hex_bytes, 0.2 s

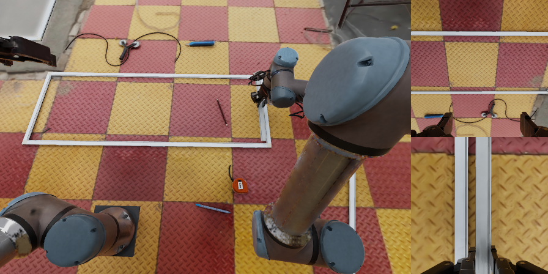R 277 804 468, 0 100 0, -100 0 1, 21. L -371 327 296, -1 89 46, -100 -2 1, 88. Camera 854, 1 94 35, 100 -1 0

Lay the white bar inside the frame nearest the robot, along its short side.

7F882187B800800800FFF800800800800800800000
